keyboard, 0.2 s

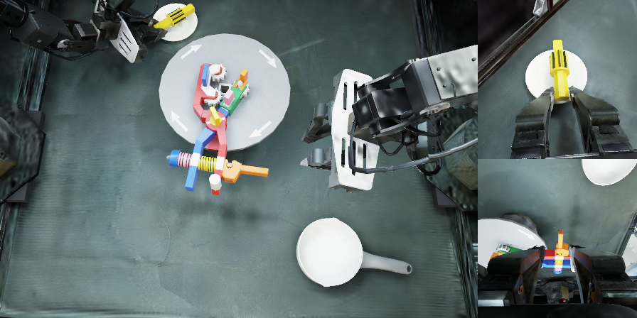R 96 551 201, -34 94 4, -13 0 -99, 29. L -177 751 558, 69 53 49, 58 1 -82, 18. Camera 776, 0 95 33, 100 0 0

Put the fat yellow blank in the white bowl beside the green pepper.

L> d1 f4 x18
